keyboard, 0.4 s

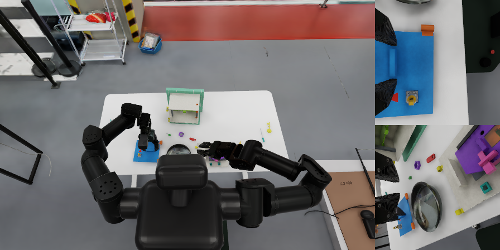R 54 1114 472, -61 70 36, -50 1 -86, 19. L -239 1232 510, -2 96 -26, -100 -1 4, 56. Camera 1256, -1 87 49, 100 1 0

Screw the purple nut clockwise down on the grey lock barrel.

L> d1 r28
